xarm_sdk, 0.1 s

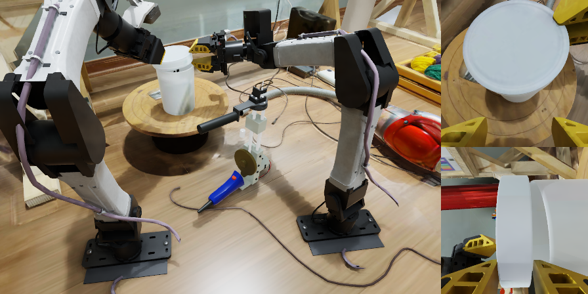R 376 67 310, 12 99 -10, -3 -10 -99, 24. L 312 177 342, 57 -41 -71, -58 -82 1, 46. Camera -339 86 615, 74 -10 -67, -13 -99 0
right.set_servo_cartesian([375.7, 66.9, 309.7, -95.7, 1.3, -7.3])
right.set_gripper_position(216)
left.set_servo_cartesian([312.0, 176.6, 341.8, 179.2, -44.4, -34.8])
left.set_gripper_position(416)

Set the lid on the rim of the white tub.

right.set_servo_cartesian([376.2, 65.3, 304.6, -95.7, 1.2, -7.4])
right.set_gripper_position(174)
left.set_servo_cartesian([312.0, 176.8, 342.0, 179.3, -44.3, -34.7])
left.set_gripper_position(423)
